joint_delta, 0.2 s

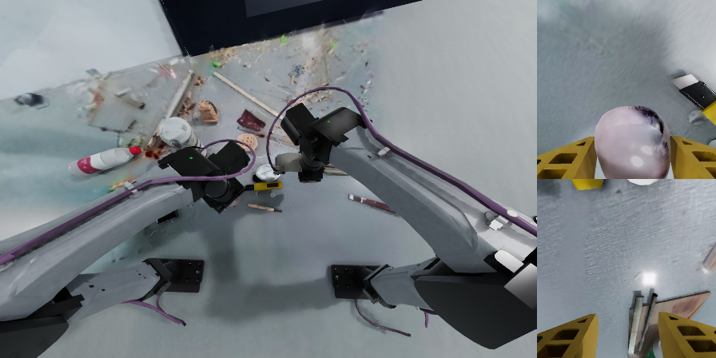R joints 33 112 93 -70 8 -59, 328 -125 110, 11 -10 -99, 99 4 10, 38. L joints -38 100 72 -64 1 -83, 236 123 82, -4 1 -100, 71 -70 -3, 46. Camera 160 -15 571, 28 3 -96, 3 -100 -2

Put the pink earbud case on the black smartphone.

R542537544472472542499 L548442444516492531496
